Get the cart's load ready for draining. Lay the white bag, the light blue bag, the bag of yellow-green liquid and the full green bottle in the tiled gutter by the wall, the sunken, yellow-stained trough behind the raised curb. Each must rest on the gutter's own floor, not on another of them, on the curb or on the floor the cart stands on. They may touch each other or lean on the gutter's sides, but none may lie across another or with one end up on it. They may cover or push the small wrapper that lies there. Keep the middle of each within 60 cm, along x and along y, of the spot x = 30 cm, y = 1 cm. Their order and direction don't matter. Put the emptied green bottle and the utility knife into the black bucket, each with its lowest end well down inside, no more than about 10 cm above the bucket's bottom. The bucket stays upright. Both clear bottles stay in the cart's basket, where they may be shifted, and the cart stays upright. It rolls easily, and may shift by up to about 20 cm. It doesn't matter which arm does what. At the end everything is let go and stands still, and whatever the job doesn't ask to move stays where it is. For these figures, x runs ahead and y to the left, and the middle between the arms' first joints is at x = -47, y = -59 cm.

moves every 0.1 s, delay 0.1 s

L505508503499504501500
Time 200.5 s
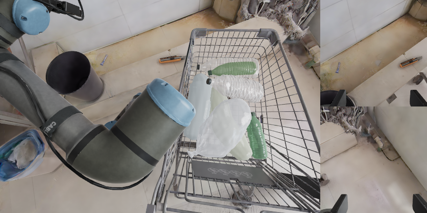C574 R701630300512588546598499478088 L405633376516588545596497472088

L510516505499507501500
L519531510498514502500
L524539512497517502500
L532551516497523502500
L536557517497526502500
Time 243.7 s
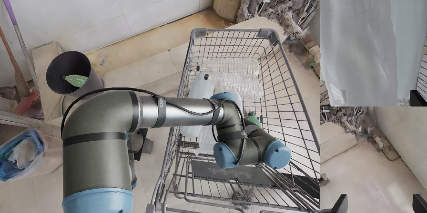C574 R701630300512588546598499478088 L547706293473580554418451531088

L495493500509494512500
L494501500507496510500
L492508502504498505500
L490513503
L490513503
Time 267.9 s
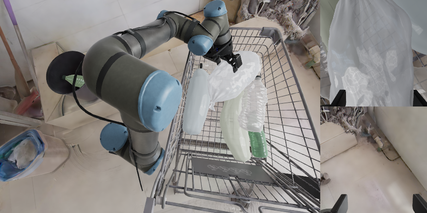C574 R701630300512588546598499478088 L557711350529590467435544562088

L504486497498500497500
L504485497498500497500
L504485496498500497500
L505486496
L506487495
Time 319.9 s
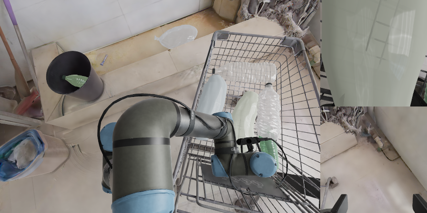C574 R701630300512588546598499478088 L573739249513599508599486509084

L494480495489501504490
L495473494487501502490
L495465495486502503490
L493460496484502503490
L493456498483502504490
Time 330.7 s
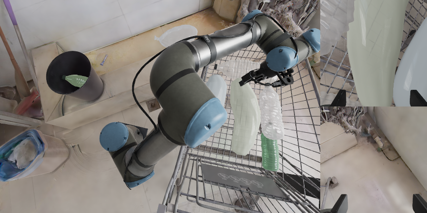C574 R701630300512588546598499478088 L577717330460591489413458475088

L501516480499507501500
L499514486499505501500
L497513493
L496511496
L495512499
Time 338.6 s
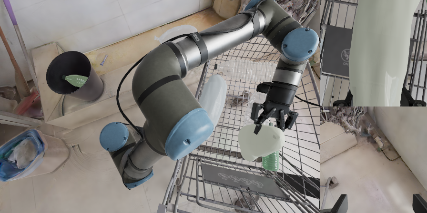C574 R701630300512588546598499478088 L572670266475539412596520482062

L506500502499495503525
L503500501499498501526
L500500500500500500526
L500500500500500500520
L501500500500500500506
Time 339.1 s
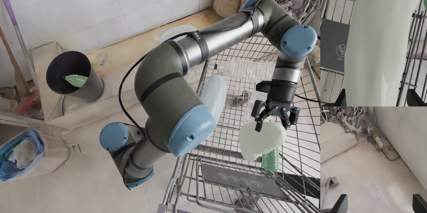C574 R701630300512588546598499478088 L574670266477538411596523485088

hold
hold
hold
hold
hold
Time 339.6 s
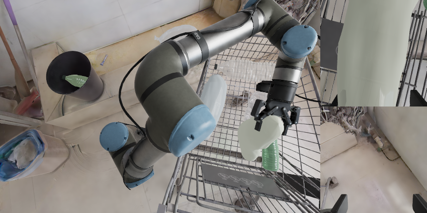C574 R701630300512588546598499478088 L574670266477538410596522485088

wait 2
L500500499501497498500
L500501498502495497500
L501501497503491495500
L501501497503490495500
L501500496503488494500
L501500496503488493500
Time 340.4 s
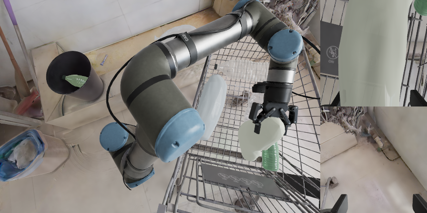C574 R701630300512588546598499478088 L574671265491543410599516498088

L502500496502487493500
L502501497501488493500
L501501497501489494500
L501500497501490494500
L501500497500491495500
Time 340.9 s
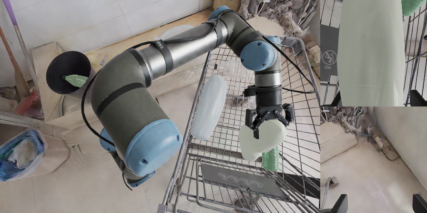C574 R701630300512588546598499478088 L575672263513545411598506517088

L501500498500493496500
L500500499500496498500
hold
hold
hold
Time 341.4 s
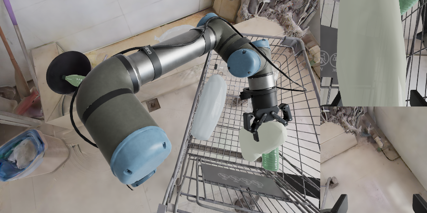C574 R701630300512588546598499478088 L575672263520544412597502523088

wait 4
L500500500500500500460
L500500500500500500460
L500500500500500500460
L500500500500500500460
L500500500500500500460
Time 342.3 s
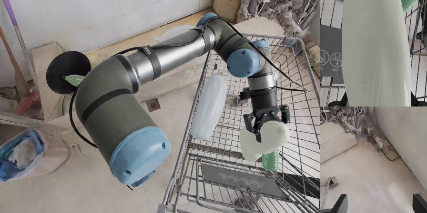C574 R701630300512588546598499478088 L575671263520544412597502523070

L500500500500500500460
L500500500500500500460
L500500500500500500460
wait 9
L500500499
L499499497501500500490
L498499495502500499490
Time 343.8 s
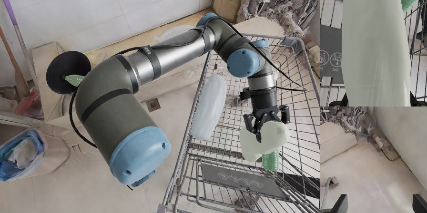C574 R701630300512588546598499478088 L575671262520544412597502523069

L496497490505500499490
L495496486506500498490
L495491480508500497490
L494487477509500497490
L500474484507500498460
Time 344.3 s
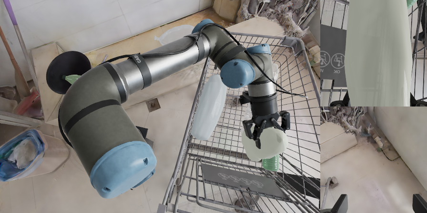C574 R701630300512588546598499478088 L573669255522552417597496523067

L505465493504499499460
L512455503501498499460
L512451504501498500460
L513447508500498500490
L512447509500498500490
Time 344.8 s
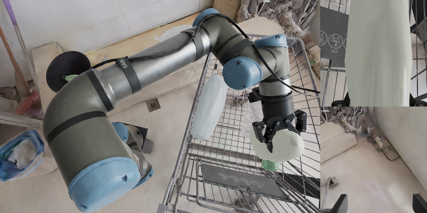C574 R701630300512588546598499478088 L577650255523555420597495525066

L511448512500497500490
L511448513
L509448516500497500490
L508448517
L505449520499497500490
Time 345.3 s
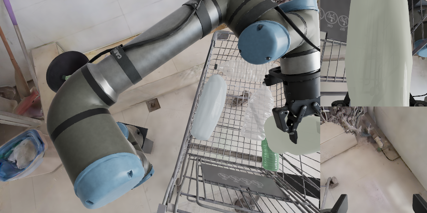C574 R701630300512588546598499478088 L581626262527555421596495529066

L503450521499497500490
L499452524500497500490
L497452525500497500490
L492457528
L489460529500498500490
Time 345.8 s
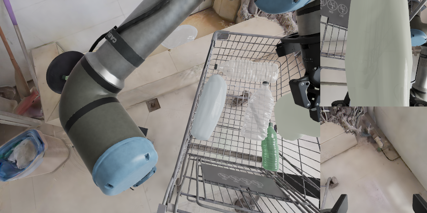C574 R701630300512588546598499478088 L580604272530555422594496533066

L486466530
L485470528500498500490
L485477525
L485481522
L487487518
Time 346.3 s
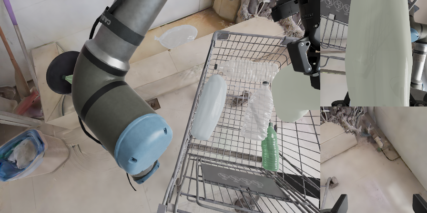C574 R701630300512588546598499478088 L574591285531555423594495535066

L489490515
L493494509
L496495507
L498497503
L499498502
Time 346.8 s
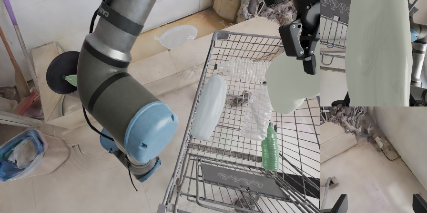C574 R701630300512588546598499478088 L570588289531555423594495535066

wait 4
L500500501
L500500501
L497498504
L494496506
L488494513
L483493518
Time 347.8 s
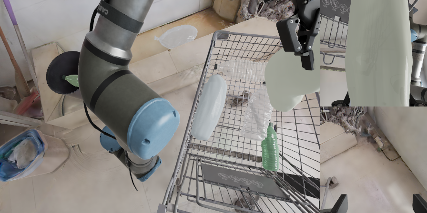C574 R701630300512588546598499478088 L568586291531555423594495535066

L474492527
L467491531499501501490
L456493539
L448495543498502501490
L437502549498503501490
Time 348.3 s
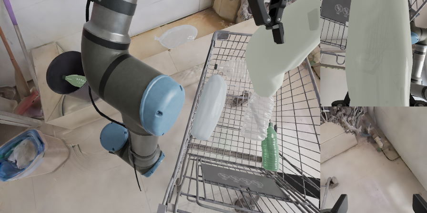C574 R701630300512588546598499478088 L551583307530554422594497534065

L431506550498504501490
L423513552497505501490
L419517552497506502490
L416525552496507502490
L416529550496507502490
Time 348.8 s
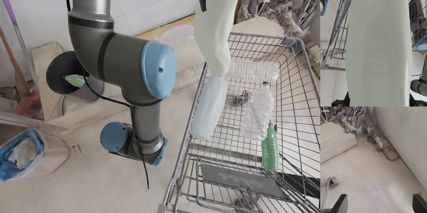C574 R701630300512588546598499478088 L516589331522552417597500526065

L417534548496508502490
L418536547497509502490
L418541546497510502490
L419544544496510502490
L420548542496510502490
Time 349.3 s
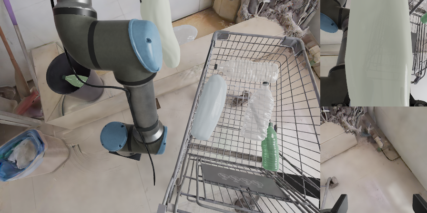C574 R701630300512588546598499478088 L478606353508548413599504512065

L422550542496511502490
L423554541497511502490
L424556540497512502490
L426559538497512501490
L427561538497513501490
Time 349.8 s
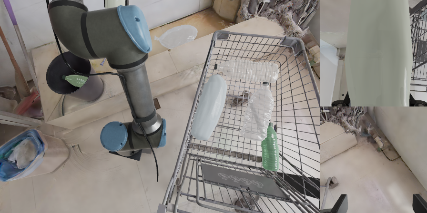C574 R701630300512588546598499478088 L443631372491544411600507493065

L430565537497513501490
L431567536498514501490
L434571534498515500490
L436572533499515500490
L439576532499516500490
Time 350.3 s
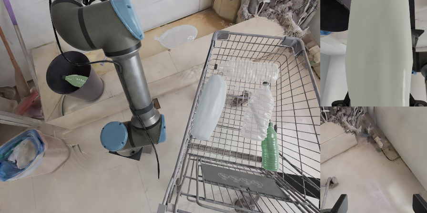C574 R701630300512588546598499478088 L412663389471541414595507471065

L441577531499516500490
L444581529500517499490
L446582527500517498490
L449585524501519497490
L451586521500520497490
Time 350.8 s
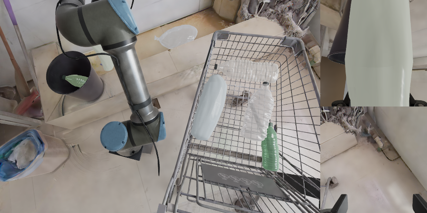C574 R701630300512588546598499478088 L386700403450543425584506447065

L457585516501521497490
L460583512501521496490
L467576505501521495490
L470570501501520495490
L476559495501519496490
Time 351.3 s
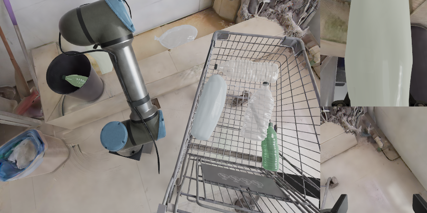C574 R701630300512588546598499478088 L369737408431549446563502422065

L479551492501517496490
L485537489501515497490
L488529489501512497490
L492518491500508499490
L494513493500506499490
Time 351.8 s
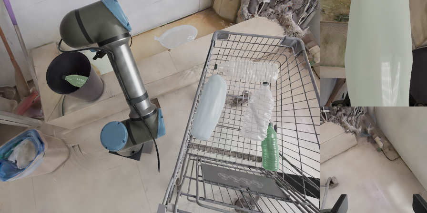C574 R701630300512588546598499478088 L362755404424554464544501410065

L497506496500503500490
L498502496
hold
hold
hold
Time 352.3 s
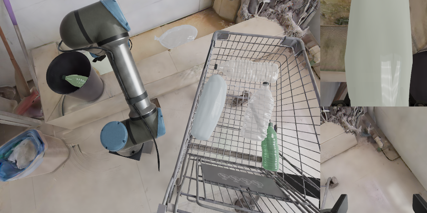C574 R701630300512588546598499478088 L361757403423554466541501409065

hold
L499507500
L500516500
L503518506
L506513512
L509508519
L511508520
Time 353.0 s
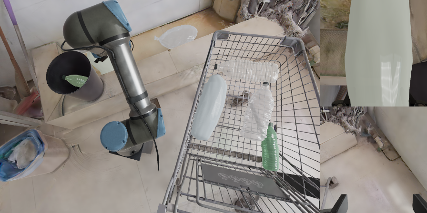C574 R701630300512588546598499478088 L363763406423554466542501409065

L512507522
L512507521
L511505519499503500490
L511504517499506500490
L511503512496512501490
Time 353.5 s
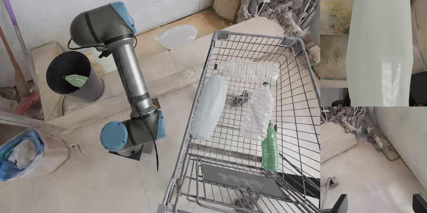C574 R701630300512588546598499478088 L368765416422553468539501408065

L511502510495517502490
L513502509493522502490
L515503511492525502490
L518504513491527502490
L519504513490529503490
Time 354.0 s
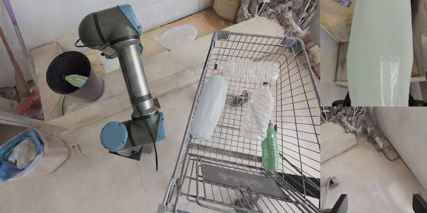C574 R701630300512588546598499478088 L374765421413549491505492400064

L520505513489530502490
L520506512488530502490
L513504507493519501490
L506502503497508501490
hold
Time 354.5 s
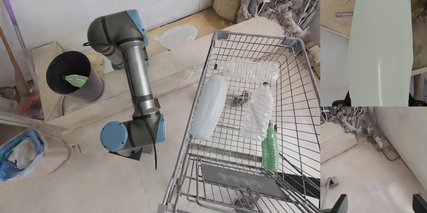C574 R701630300512588546598499478088 L380767425413547517471479407064

hold
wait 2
L496501503499498498490
L491501507498496497490
L484499513495498494490
L481498517493501492490
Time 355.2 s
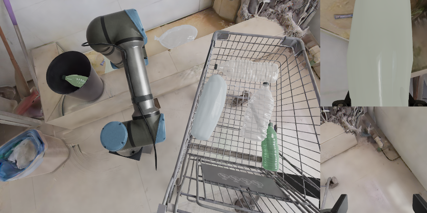C574 R701630300512588546598499478088 L378768427414550512473477407064

L486499518492510491490
L494501517492515492490
L503502515492520493490
L506503514491521495490
L509503513491522496490
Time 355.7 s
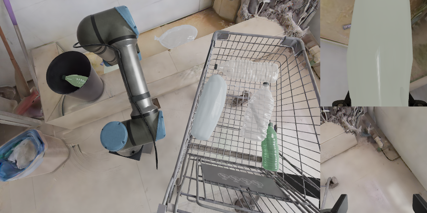C574 R701630300512588546598499478088 L376770434426563523449468420064

L511504513491522496490
L514504512491521496490
L515505512491521497490
L517506511491521498490
L518507510491522498490
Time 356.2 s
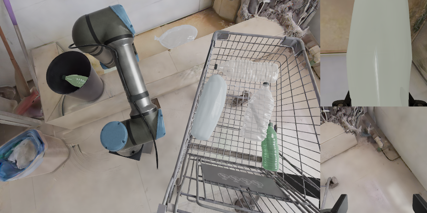C574 R701630300512588546598499478088 L382773439439571536424461448064

L520508509490522498490
L521509508489522499490
L523511507488521499490
L524511506488521500490
L526512505487521500490
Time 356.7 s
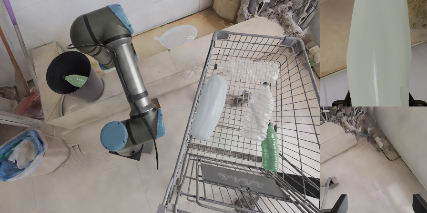C574 R701630300512588546598499478088 L392779443454579540411457485064

L527513504487521500490
L527514502487521501490
L528515501486520501490
L528516500485520502490
L528518499485519502490
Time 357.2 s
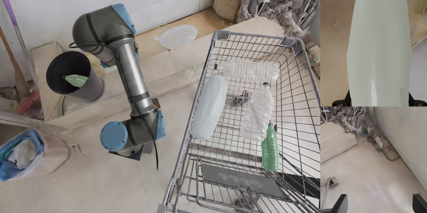C574 R701630300512588546598499478088 L404786443465587534414456524064

L526520496485519503490
L525522494484518503490
L522525491483518504490
L520526490482517505490
L517528489482516506490
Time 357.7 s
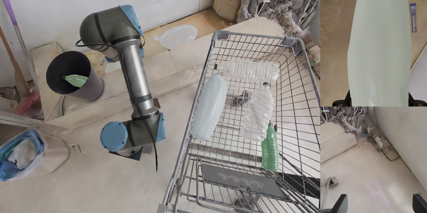C574 R701630300512588546598499478088 L415796440468592520429462559064

L515528488482514506490
L512529487482513506490
L510530487481512506490
L507532487481511507490
L504533487481509508490
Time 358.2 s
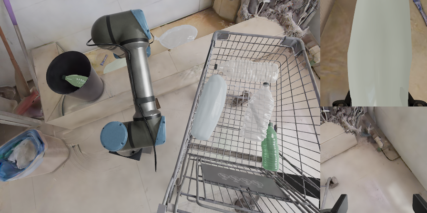C574 R701630300512588546598499478088 L420809435460592500447477581064

L501533487481507508490
L498531488482506508490
L497527489484505507490
L496524490486504506490
L496518493490502505490
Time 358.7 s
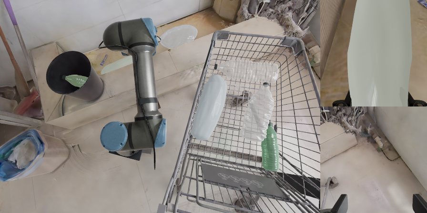C574 R701630300512588546598499478088 L420822430448583481457494590064

L496514495492501504490
L498507497496500502490
L499503498
hold
hold
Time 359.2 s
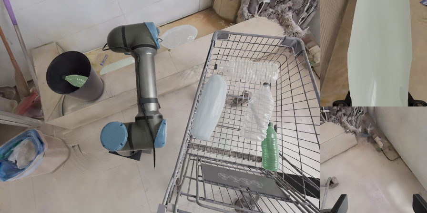C574 R701630300512588546598499478088 L419826428445580476458499591064

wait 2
L500500500500500500524
L500500500500500500524
L500499500500500500524
L500500500500500500518
L506493503
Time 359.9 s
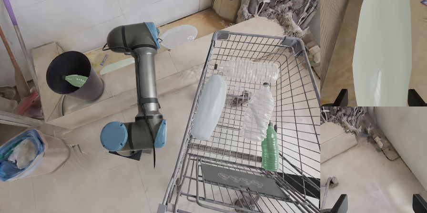C574 R701630300512588546598499478088 L419826428445580476458499591088

L513487506
L519479508
L520477509
L521470509
L522467509
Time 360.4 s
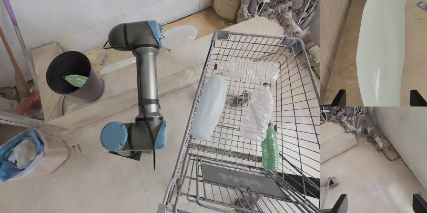C574 R701630300512588546598499478088 L426817431445580475458499591088

L523456510
L524451509
L520441509504496498500
L515437508508492497500
L509430508512487495500
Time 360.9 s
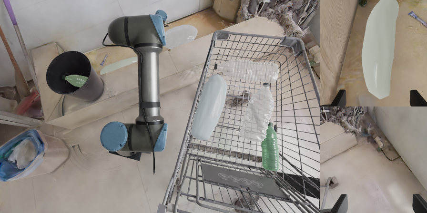C574 R701630300512588546598499478088 L435794435448582477454495588088

L505426508513484495500
L504424507514482494500
L504424507514482493500
L504424507513481492500
L503424508512481492500
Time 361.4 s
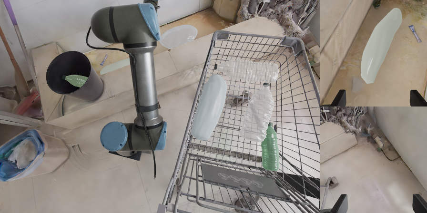C574 R701630300512588546598499478088 L437759439462591483430484570088

L504425507511481493500
L504426507511481493500
L504434506509483493500
L503442506508485493500
L502459504505489495500
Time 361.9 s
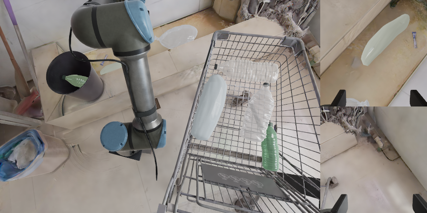C574 R701630300512588546598499478088 L439727442477597489412484544088

L501470503504492497500
L501486502502496499500
L500493501
L500499501
hold
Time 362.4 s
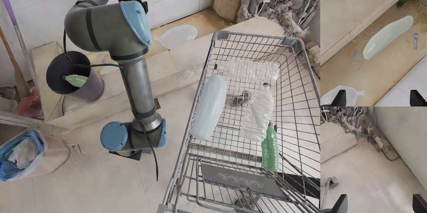C574 R701630300512588546598499478088 L439720443480598491408485537088

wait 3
L506495494500497500500
L512489488501494499500
L523479476503488499500
L529473470504485499500
L538466462505481500500
L541462459505479500500
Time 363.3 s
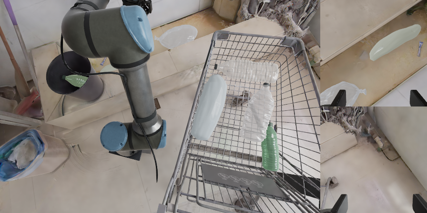C574 R701630300512588546598499478088 L449710433483598492403485519088

L544460456505477499500
L543460456504476499500
L543461455504476499500
L543460455504477499500
L543460455504477499500
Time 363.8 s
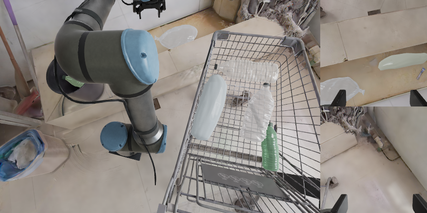C574 R701630300512588546598499478088 L469692412487599494403486480088

L543460456504477499500
L543461456504477499500
L542461456504477498500
L542461455503477498500
L542460455503476498500
